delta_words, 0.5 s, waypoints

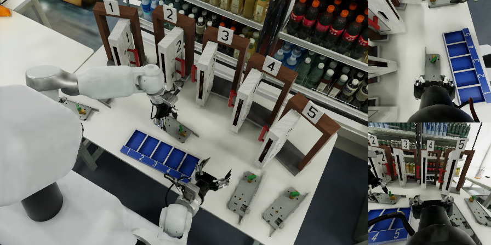R 132 1071 450, 54 33 77, 83 -8 -55, 90. L -61 1167 670, 19 98 -9, -61 5 -79, 68. Camera 1179, 0 86 51, 100 0 0

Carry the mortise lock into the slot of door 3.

R left 37 up 2 away 12 tipaway 7 ccw 7 tipleft 12 close 57 L up 40 tipaway 4 cw 7 tipleft 1 close 41
